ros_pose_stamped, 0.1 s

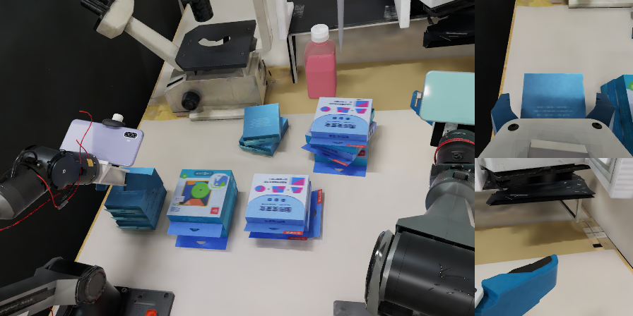R 370 -379 166, 93 -24 -29, -25 -97 1, 128. L 252 281 85, 59 -1 -81, -2 -100 0, 109. Camera -256 -188 761, 62 26 -74, 16 -97 -21
right_pose: {position: {x: 0.3705, y: -0.3794, z: 0.1656}, orientation: {x: 0.798, y: -0.099, z: 0.590, w: 0.079}}
right_gripper: {position: 0.1279}
left_pose: {position: {x: 0.2519, y: 0.2811, z: 0.0850}, orientation: {x: 0.951, y: -0.009, z: 0.310, w: 0.003}}
left_gripper: {position: 0.1088}

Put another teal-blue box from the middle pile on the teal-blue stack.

right_pose: {position: {x: 0.3703, y: -0.3794, z: 0.1653}, orientation: {x: 0.798, y: -0.098, z: 0.589, w: 0.079}}
left_pose: {position: {x: 0.2628, y: 0.2626, z: 0.1137}, orientation: {x: 0.952, y: -0.025, z: 0.303, w: 0.007}}
left_gripper: {position: 0.1095}
